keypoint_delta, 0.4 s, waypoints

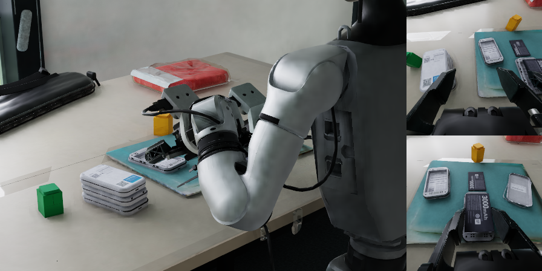R 56 512 1239, -53 58 61, 74 -3 67, 47. L -57 476 1133, -54 56 63, 76 0 65, 74. Camera 550, 0 37 93, 100 0 0

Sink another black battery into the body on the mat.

R502503500507500505490500491 L500501500504499503497499498
